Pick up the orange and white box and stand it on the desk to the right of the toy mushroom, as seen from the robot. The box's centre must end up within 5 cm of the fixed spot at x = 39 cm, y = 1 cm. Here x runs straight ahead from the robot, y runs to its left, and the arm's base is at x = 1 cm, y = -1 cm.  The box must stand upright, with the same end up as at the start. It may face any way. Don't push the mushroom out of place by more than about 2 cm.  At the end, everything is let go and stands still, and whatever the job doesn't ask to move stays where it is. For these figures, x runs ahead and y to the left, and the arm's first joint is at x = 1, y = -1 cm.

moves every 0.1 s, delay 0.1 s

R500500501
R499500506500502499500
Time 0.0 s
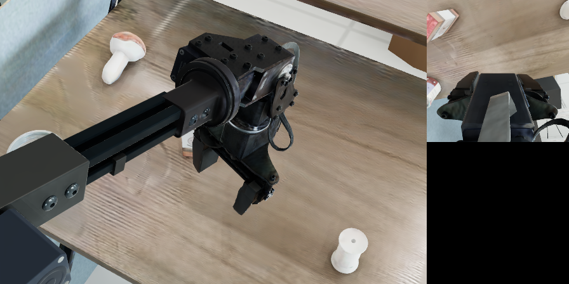C554 R502625326482598496435492575050

R499501510499505498500
R499501515499507497500
R498501520499509496500
R496504524499510496500
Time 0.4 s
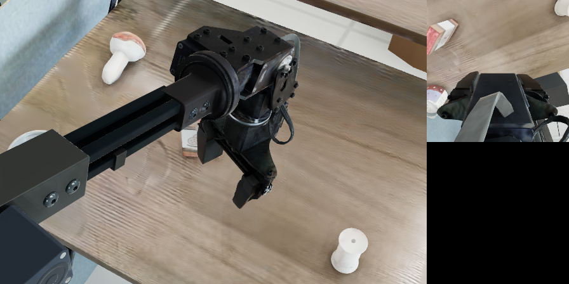C554 R503625329485599496445495583050

R495504527499511496500
R494504529499513495500
R493505530499514495500
R491506530500514495500
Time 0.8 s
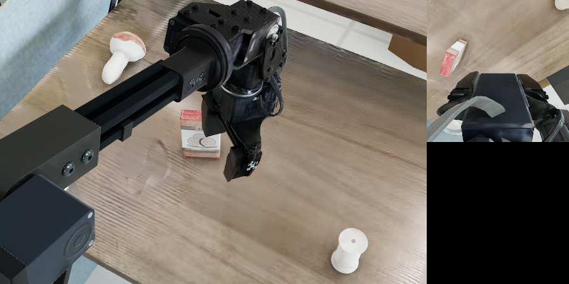C554 R503625337489599496466500594050

R489506531501513495500
R489506531501513495500
R489505529501512496500
R488506526501510497500
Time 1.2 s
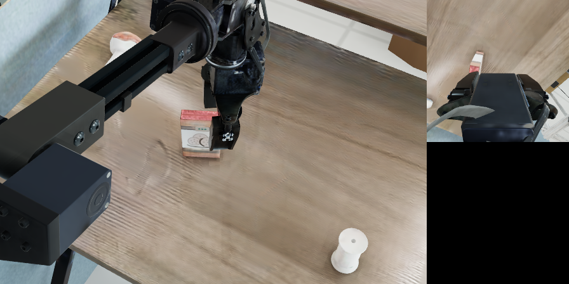C554 R501626347495600498491502600050

R488506523502509497500
R489505520502507497500
R490504517501504498500
R493503512501501498500
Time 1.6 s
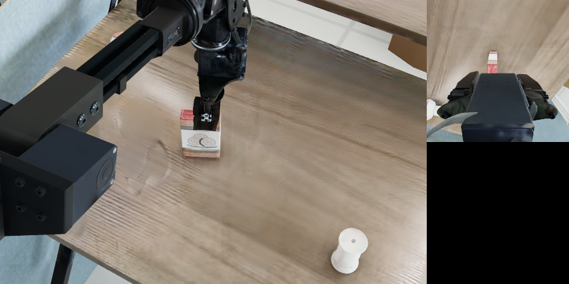C554 R499627353498600499508501600050

R495503508
R497502506
R497502505
R497502505
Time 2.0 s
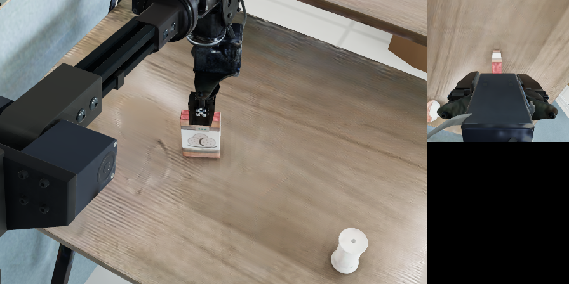C554 R498627354499600499510501600050

R497502505
R497501504
R499501502
hold
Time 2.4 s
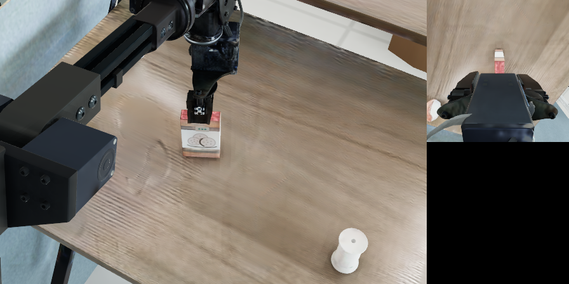C554 R498627356500600500508500600050

hold
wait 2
R500510498
R499521497
R499526495
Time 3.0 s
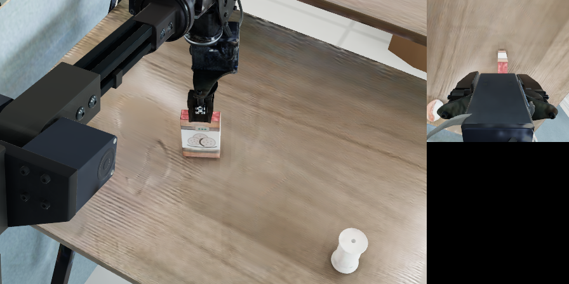C554 R498629356501600502508498600050

R499527495
R500521496
R500516497
R500508498499500501460
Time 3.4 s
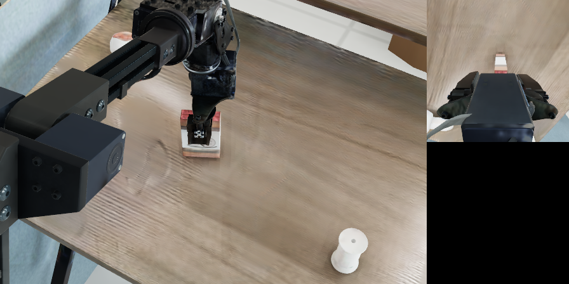C554 R497638356501600502508498600050

R500504497499501501460
R500502497499501500464
R501501498499500500483
R501502497499500501485
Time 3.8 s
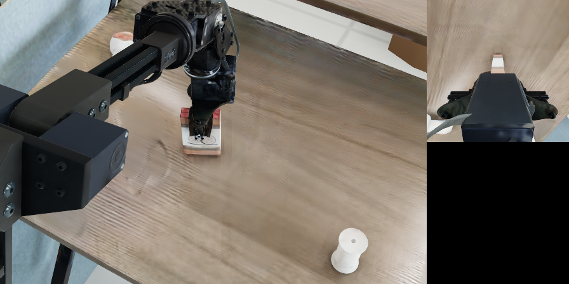C554 R497639356501600501508499600015

R501501498500501501485
R500501498499501500486
R500496499
R500490499
R500474500
R501460500
R502468503
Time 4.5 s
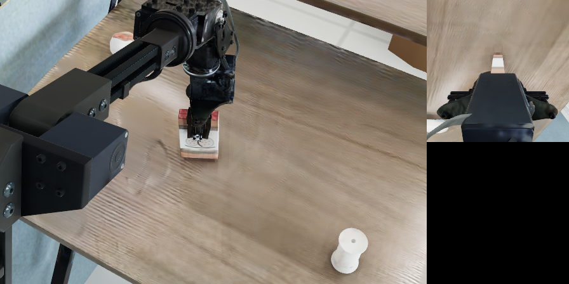C554 R497637354499600497508503600015

R501482503503500499490
R501493500
R500495500
R500495500
R500495500
R500495500
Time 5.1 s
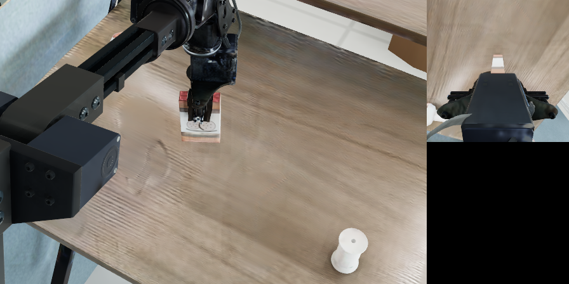C554 R497631355500600499508501600015

R501496500
R501498500
hold
hold
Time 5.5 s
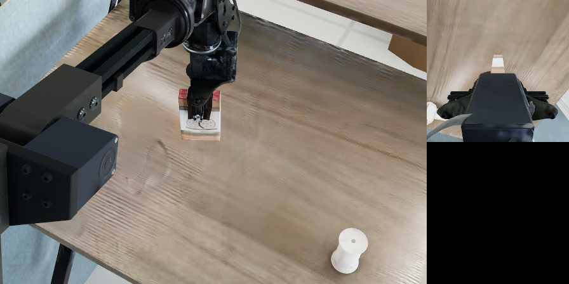C554 R497630355500600499508501600015

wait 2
R509500496
R518501492
R520508491
R519515491
R512514494
R507515496
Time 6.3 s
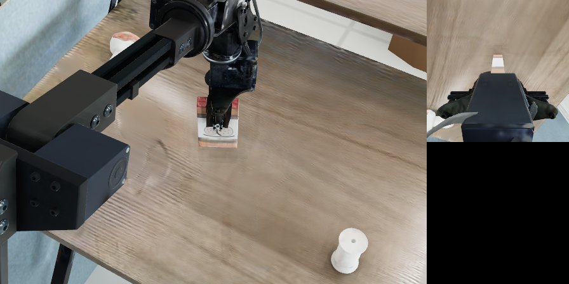C554 R503631353500600500509500600015

R504516498
R502516498
R502516498
R502515498
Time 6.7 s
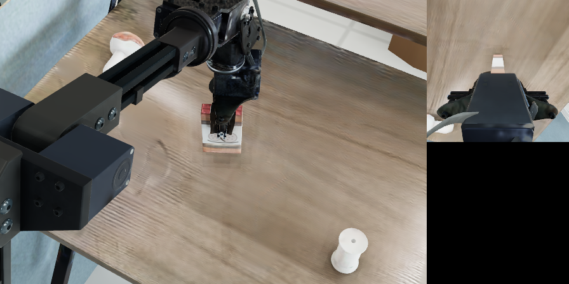C554 R504634352501600502509498600015

R502514498
R502514498
R502514498
R502513497
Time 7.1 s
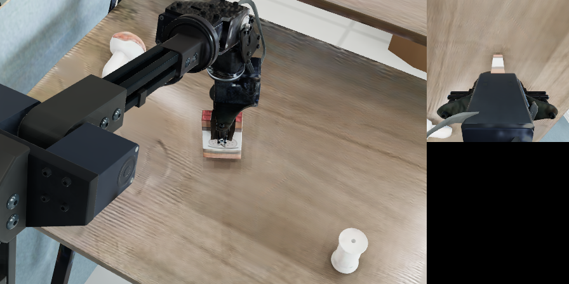C554 R504637353501600502509498600015

R501510497
R502507498
R502506498
R502506498
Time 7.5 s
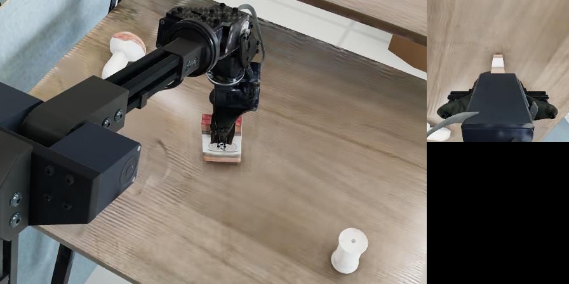C554 R504638352501600501509499600015

R502506499
R501505498
R501503499
R501502499
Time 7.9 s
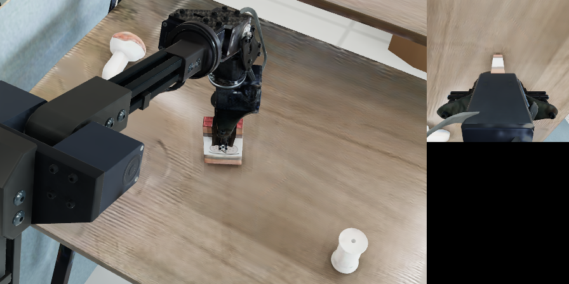C554 R504639352500600501509499600015

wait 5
R500501500500500500516
R500500500500500500516
R500500500500500500513
R500498501
R499498501
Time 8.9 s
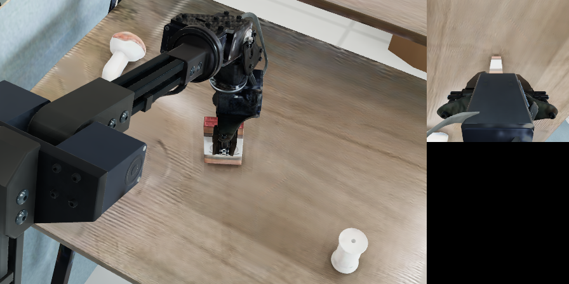C554 R504640352500600500509500600030

R499497501
hold
R499488501501499500520
R500479501500500500520
R500466500500500500511
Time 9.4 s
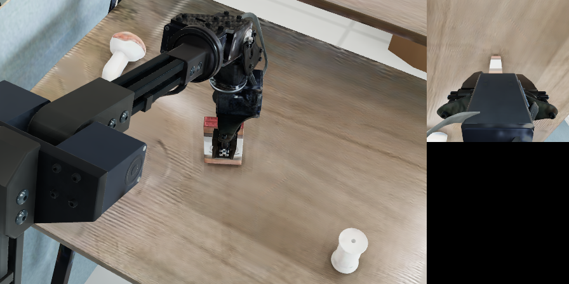C554 R504640351500600499509501600043

R500452502
R500464502
R500484502
R499496500
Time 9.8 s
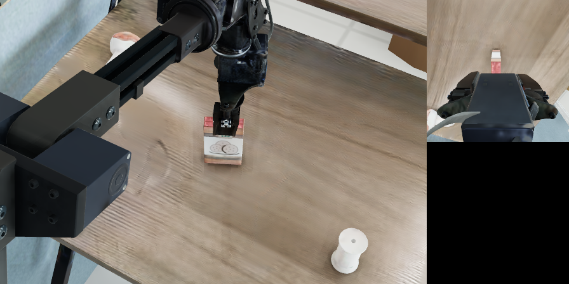C554 R505628351500600500509500600049

R499497500
R499497500
R499497501
R499497501
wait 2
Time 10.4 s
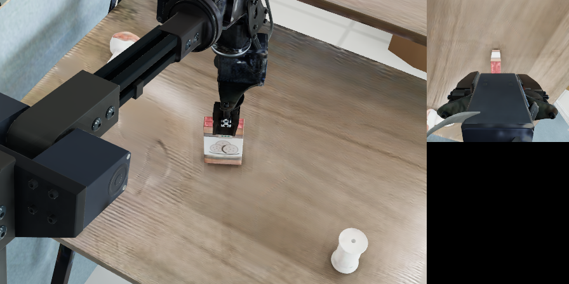C554 R504628351500600500509500600049

hold
hold
hold
hold
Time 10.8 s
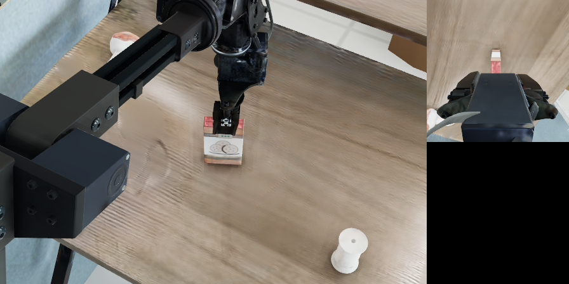C554 R505627351500600500509500600049

hold
hold
hold
hold
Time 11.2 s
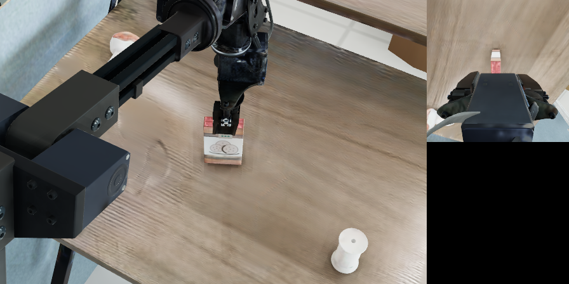C554 R505627351500600500509500600049

hold
hold
hold
hold
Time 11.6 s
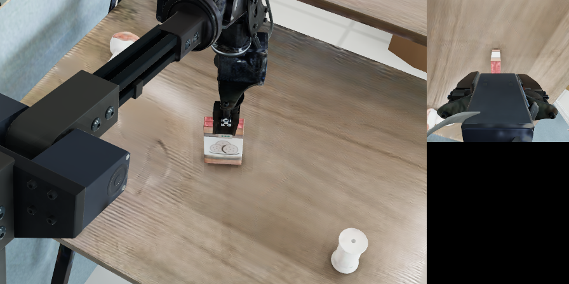C554 R505627351500600500509500600049

done
